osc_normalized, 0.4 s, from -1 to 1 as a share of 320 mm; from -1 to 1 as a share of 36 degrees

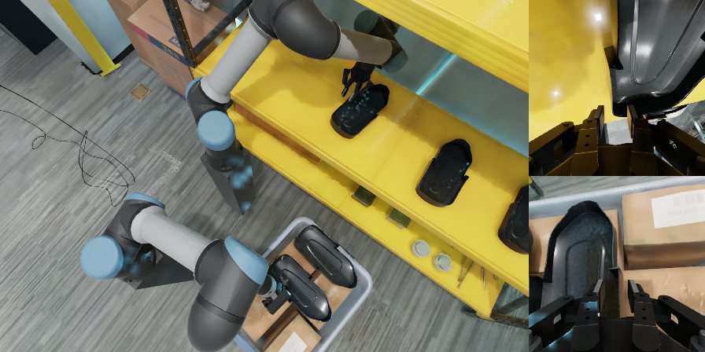R 509 -40 -126, 52 3 -85, -17 -98 -14, 28. L 253 749 93, 4 -66 -75, 97 -14 18, 28. Camera 382 0 1082, -19 25 -95, 80 60 0

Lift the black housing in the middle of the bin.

[0.004, -0.002, -0.070, 0.000, 0.000, 0.000, 0.34, 0.000, 0.000, 0.000, 0.000, 0.000, 0.000, 0.35]
